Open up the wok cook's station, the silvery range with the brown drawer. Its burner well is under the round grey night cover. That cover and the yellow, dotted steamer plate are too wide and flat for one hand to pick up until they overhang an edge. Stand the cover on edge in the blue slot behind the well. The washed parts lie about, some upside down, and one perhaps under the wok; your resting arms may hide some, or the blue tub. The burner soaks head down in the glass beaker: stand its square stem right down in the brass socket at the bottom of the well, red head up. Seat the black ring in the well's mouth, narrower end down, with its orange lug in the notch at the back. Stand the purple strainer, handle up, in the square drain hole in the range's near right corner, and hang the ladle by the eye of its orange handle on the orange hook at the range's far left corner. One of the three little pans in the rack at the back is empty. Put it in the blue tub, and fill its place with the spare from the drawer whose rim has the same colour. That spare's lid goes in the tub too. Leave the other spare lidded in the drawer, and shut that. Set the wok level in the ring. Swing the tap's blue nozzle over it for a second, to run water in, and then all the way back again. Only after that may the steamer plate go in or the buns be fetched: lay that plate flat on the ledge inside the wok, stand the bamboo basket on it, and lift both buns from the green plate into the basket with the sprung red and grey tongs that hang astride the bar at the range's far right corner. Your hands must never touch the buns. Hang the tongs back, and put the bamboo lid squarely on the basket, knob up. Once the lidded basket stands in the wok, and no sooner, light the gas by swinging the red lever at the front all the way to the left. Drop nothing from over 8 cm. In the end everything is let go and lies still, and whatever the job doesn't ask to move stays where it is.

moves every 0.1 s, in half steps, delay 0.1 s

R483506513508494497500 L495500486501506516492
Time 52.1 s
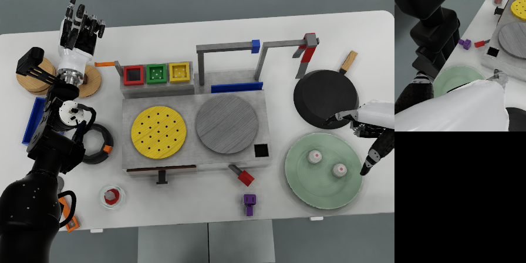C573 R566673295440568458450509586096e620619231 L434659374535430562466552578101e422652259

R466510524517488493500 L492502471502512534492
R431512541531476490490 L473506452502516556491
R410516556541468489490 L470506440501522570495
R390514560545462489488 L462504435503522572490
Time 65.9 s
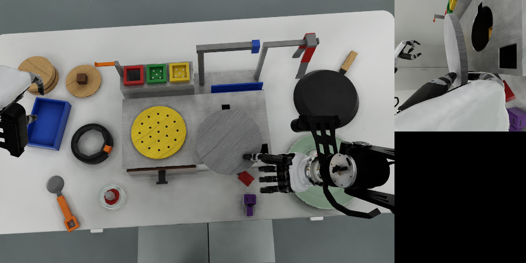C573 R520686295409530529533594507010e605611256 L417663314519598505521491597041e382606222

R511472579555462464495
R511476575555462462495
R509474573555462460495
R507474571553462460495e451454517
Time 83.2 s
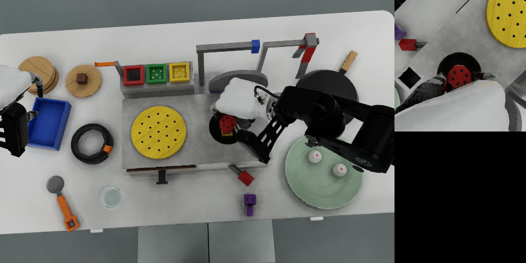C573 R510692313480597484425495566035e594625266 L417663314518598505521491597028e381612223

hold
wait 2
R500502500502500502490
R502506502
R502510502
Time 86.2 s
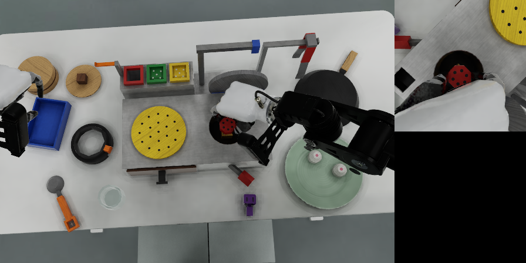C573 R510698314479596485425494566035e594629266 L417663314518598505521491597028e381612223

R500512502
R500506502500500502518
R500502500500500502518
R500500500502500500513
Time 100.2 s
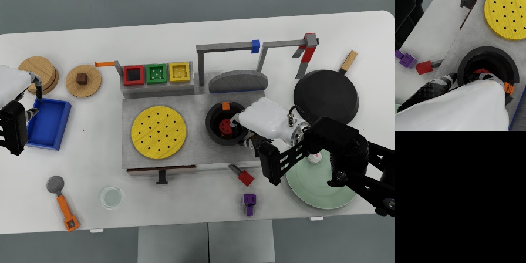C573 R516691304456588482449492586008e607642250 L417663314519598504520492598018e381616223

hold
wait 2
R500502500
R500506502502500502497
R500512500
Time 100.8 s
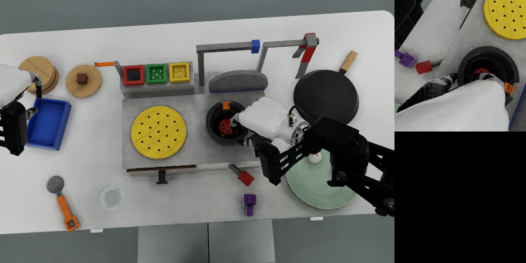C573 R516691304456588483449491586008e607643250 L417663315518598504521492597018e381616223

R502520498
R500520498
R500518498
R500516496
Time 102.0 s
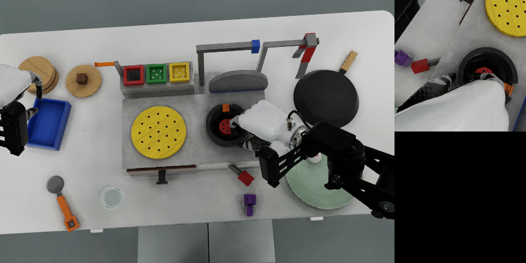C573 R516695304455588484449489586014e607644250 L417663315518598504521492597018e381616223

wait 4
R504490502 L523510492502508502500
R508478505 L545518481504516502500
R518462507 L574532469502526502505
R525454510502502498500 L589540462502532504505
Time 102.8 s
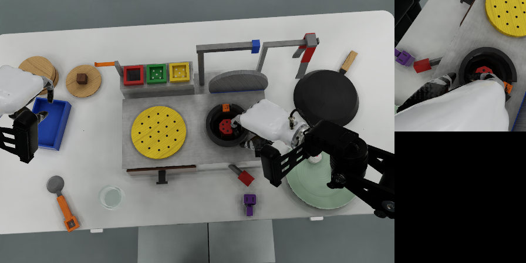C573 R518692304455588483449490586014e608642248 L425666312517598505532490594019e381617224

R557450514503508492500 L605544457504538504508
R585448518505514488500 L609546456504540506507
R613448522507518484500 L611544454504540504508
R625448521507520482500 L611542456504540502506
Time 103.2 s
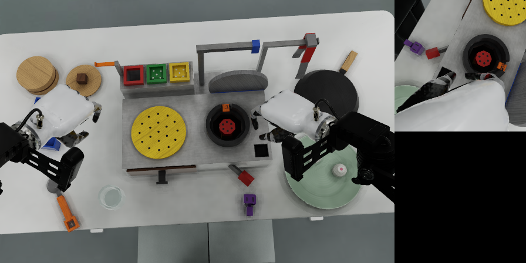C573 R532682307459591488455491589014e614633243 L447674303514599504557489582025e383621229

R627450519507522482500 L609542456504540504508
R623450519507520482500 L615542456504540504507
R625450517505520482500 L617540456504542504508
R627446519507522482500 L617540454504542504507
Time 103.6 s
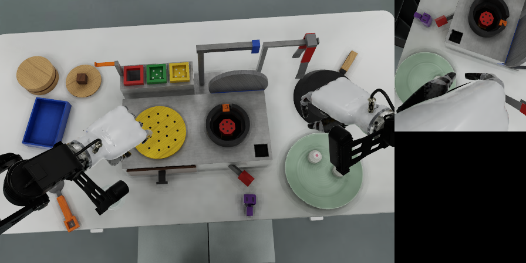C573 R556673310469595497467493594014e620621231 L468684295510599504578490562032e388629239

R625448519507522482500 L615538454504540502508
R621450518505520482500 L615538456504540502507
R589460514505514486500 L613538458504540504508
R557470510505510492500 L617538456504542504506
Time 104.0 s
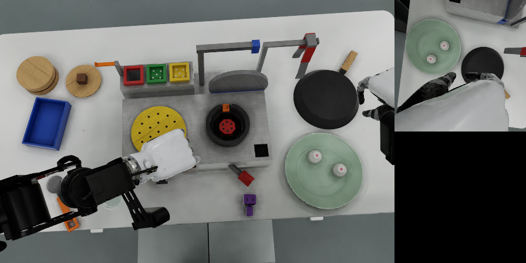C573 R577665312480598503477493597014e621614224 L487691287508600504591491541038e398636250

R526484504502506498500 L615536454504540504506
R508492505 L613536456504540502505
R500496502 L609536456504540502500
R500496502 L605534457504538504500
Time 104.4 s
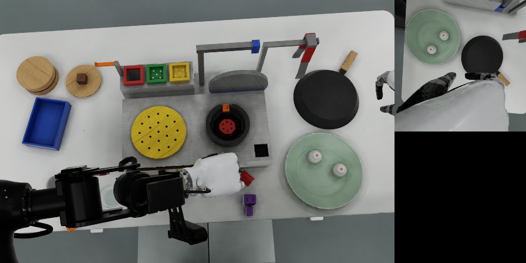C573 R582662313482598504481492598014e621613222 L512701278505600506599494510041e417640262

R498496502 L580524468504528502500e584484534
R498496502 L556514478502518502500e560476524
L524504496504508502500
L510498497
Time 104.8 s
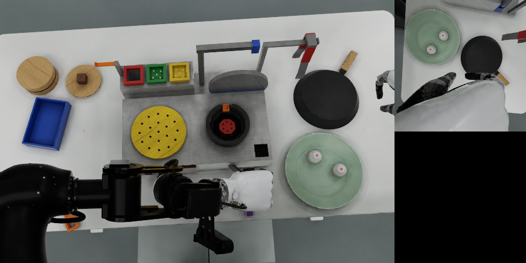C573 R582662313482598505481492598014e621613222 L524705273504600507600497496041e429639267

hold
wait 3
L502508500
L502516498
L502526496
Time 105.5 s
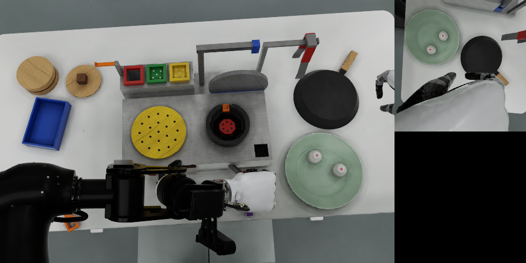C573 R582662313482598505481492598014e621613222 L524706273504600508600496495041e430639267

L502530496498498498500
L502530496e510496503
L500526496e512490505
L500514504
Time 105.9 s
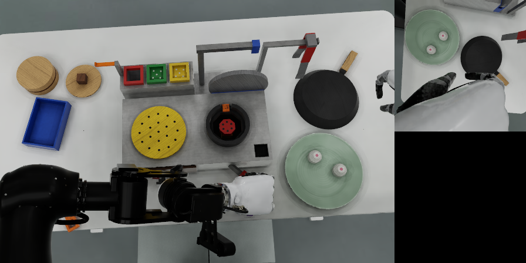C573 R582662313482598505481492598014e621613222 L524711273505600506600495496041e431641267

L500508502
L500504500500500500460
L500504498498500500460
L500502498498500500478
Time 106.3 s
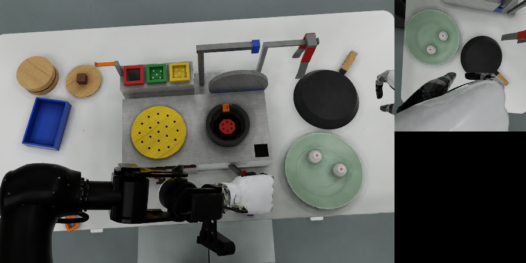C573 R582662313482598505481492598014e621613222 L524712273505600507600496496027e432640267

L500502498500500500478
L500502498500500500478
L500490498
L500478498
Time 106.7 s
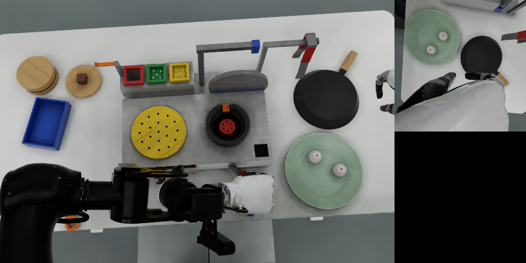C573 R582662313482598505481492598014e621613222 L524712273504600507600496496027e432639268

L500462502
L500452504e497464510
L500460504e497468508
L499470508
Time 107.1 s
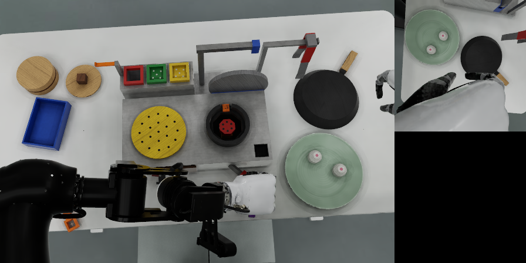C573 R582662313482598505481492598014e621613222 L524705272505600506600496496027e431636268

L500486504
L500494504
hold
hold
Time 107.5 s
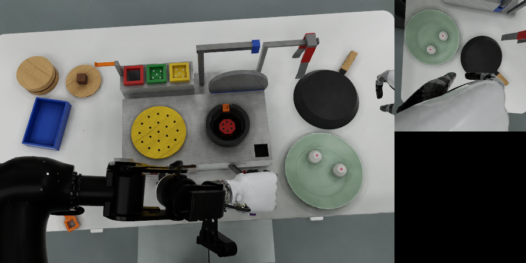C573 R582662313482598505481492598015e621613221 L524703273505600507600496496027e430635268

R472506496501498514500 L494490500492486497490
R444510492504498530500 L486484495482472493490
R415524484503496550507 L472482502475456484490
R395532479502496562507 L457482511469442478490
R382536474501496568509 L444484528470436468490
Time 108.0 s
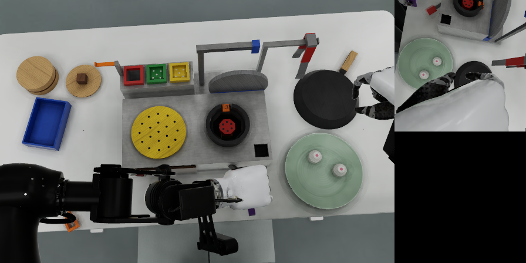C573 R567663313454589508482482597017e621614221 L521699273513599495597488521027e423638265

R372538473503496572508 L439484538473436462490
R370540473503494572509 L437480548473438458490
R366540471501492574508 L442474550475442454490
R370536473501494572507 L452470555477446452490
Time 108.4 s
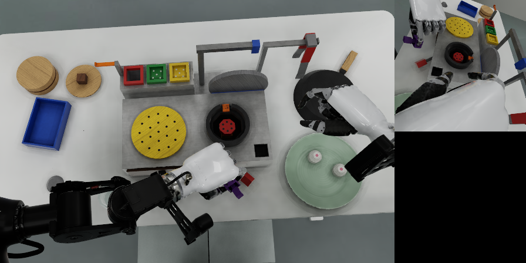C573 R539669308413549510493469595026e619631227 L510692283550586490567469567027e406648251

R371534475501494570505 L462466557478450448490
R399526479500494554500 L478464563478456442490
R427518485499496538500 L487466567478458440490
R464508494499498518500 L501476568480462440490
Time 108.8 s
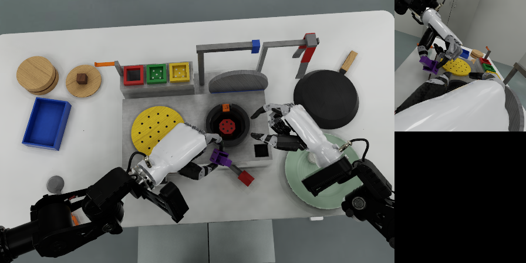C573 R520673305401513508503466594027e612652232 L505682297582557501525461589027e402656241

R484506495498498506500 L511486567482466441490
R498502498e495514488 L515498549485476455490
Re495516484 L514502531490484469490
R498508494 L509500515495492486490
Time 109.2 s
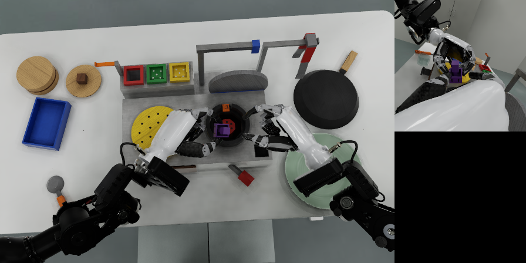C573 R519673305401510507503466594027e609657232 L507680308595527514496466594027e408665237

R498504496 L504502504
hold
hold
hold
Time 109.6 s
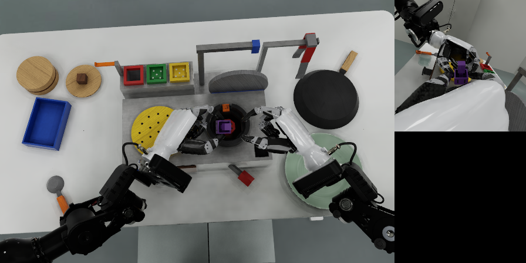C573 R518674305401510507503467594027e609658231 L508680308595526515495468594027e410667236

hold
hold
hold
R492500501502502500500
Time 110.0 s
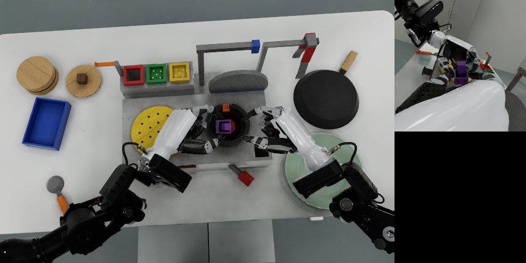C573 R518674305401510507503467594027e609659231 L508680308595526515494468594027e410667236

R482500501
R472500500502500502500
R466498502
R468500504502500502500
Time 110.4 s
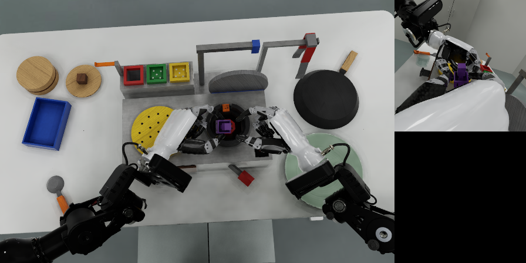C573 R514674305401510508504466594027e607661231 L508680308595526515494468594027e410667236

R470498504e476528498
R480500503e481526491
R486504497
R494504500500502500470
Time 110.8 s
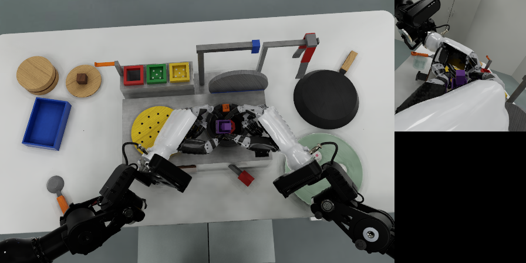C573 R509674305401509508504465594027e603665232 L508680308595526515494468594027e410667236

R498502500500502500470
R500502500500500500492
R500502500500500500492
R500502498500500500492
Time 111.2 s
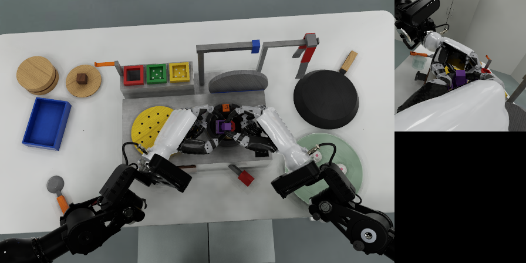C573 R509674306401509509505464593013e603665232 L508680308595526514494468594027e410667236

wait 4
L500500500500500500525
L500500500500500500525
L500500500500500500520
L500500498500500500506
hold
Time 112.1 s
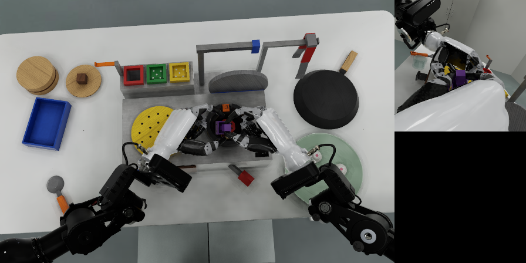C573 R509674305401509509505465593013e603665231 L508680308595526515494468594041e409667236

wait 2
L488498499
L478494496
L458490497500500504500
L444488494
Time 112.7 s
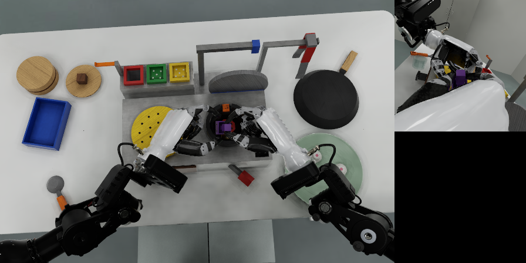C573 R509674305401509509505465593013e604664231 L504679307595527514495468595041e405664235

R524510494487500491492 L414484502499500520500
R549520483475498482492e546458473 L393484507495500536500
R580534477466500472492e563430462 L375472515499498546500
R592548468458500467492 L369470515499500548500
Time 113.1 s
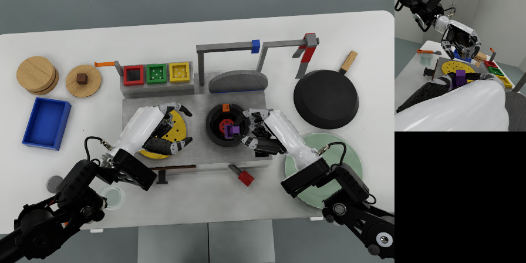C573 R515676303402518506502476597013e608660229 L488677307590542513500471596041e394653232

R578548477472500476492 L365470517499500550500
R557546488485500485492 L362470518498498552500
R530534494492500493492 L364466519498498552500
R516524499 L364466519499498550500
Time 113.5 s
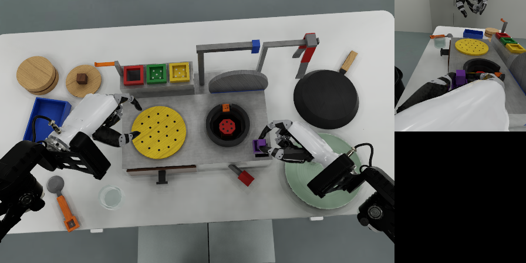C573 R528685300405532501499493600013e616649224 L461672309570571509511476597041e383632227

R506512498 L364464519499498550500
R500506498 L366464519497498550500
R498502498 L372464519499500548500
R498502498 L380464520499500544500
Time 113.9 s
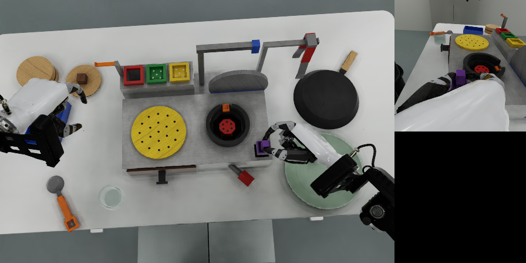C573 R530687300405533501499493600013e616649224 L431667312535593506519486597041e381619223

R498502498 L411474514498498532500
R498502498 L441478510500498522500
L476490504499500510500
L494494504
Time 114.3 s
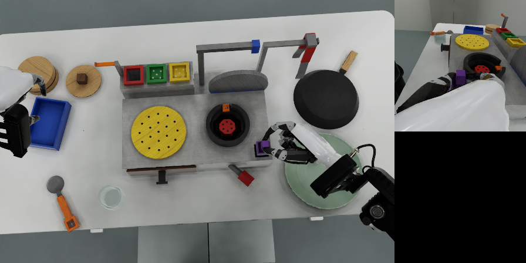C573 R530687300405533501499494600013e616649224 L417663314519598505520491598041e381615223

hold
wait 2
R500504500
R500510500
R500514500
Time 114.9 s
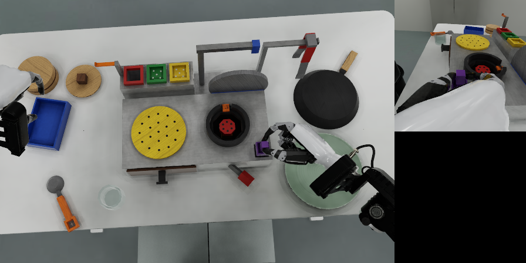C573 R530688299405532501499494600013e616649224 L417663314518598505520491598041e381615223

R500516500
R500518502
R500518502
R500520500
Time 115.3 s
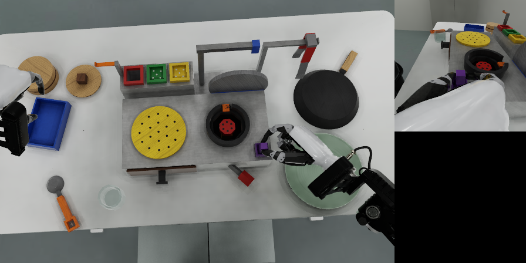C573 R530691300405532501499494600013e615651224 L417663314518598505520491598041e381615223

R500522500
R500518500
R500512500
R500506500500500500518
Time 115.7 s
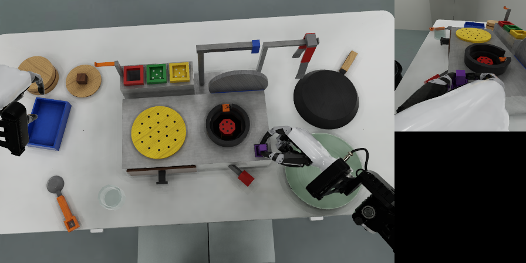C573 R530694300405532501499494600013e614653224 L417663314518598505520491598041e381615223

R500502500500500500518
R500500500500500500513
hold
hold
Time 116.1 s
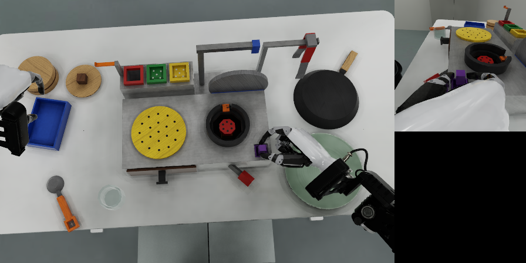C573 R530695300405532501499494600020e614652224 L417663314518598505520491598041e381616225

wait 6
R512496499 L517514511498498504500
R522492500 L534528524498496506500
R540484503500500496500 L573532541498498506507
R552480504501500492500 L596532555497498508507
R573464513504498470500 L618524560499502508508
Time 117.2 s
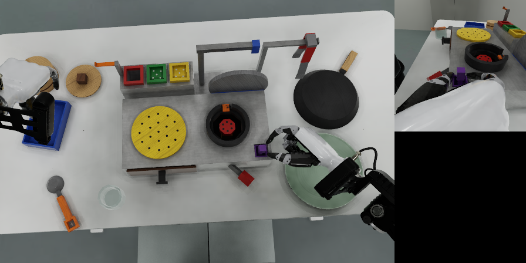C573 R536692300406534501498494600020e617646223 L427669322511599503516495599045e387621236

R591450520507496452500 L624518559499504510507
R606430533512496437500 L620520561497504516509
R612426536511496429500 L612526562496502522508e611492604
R610420538513494429500 L594536561496498526507e616482588
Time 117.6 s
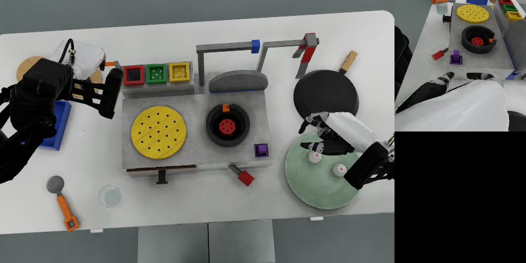C573 R552683303423563499493492599020e621630221 L445674333501600501516499599051e400627254

R608420538513494429500 L574534559500496528505
R604420537513494431500 L555530542501498520500
R600418539515494435500 L544530525499502512500
R572436531511498453500 L521516512e533488512
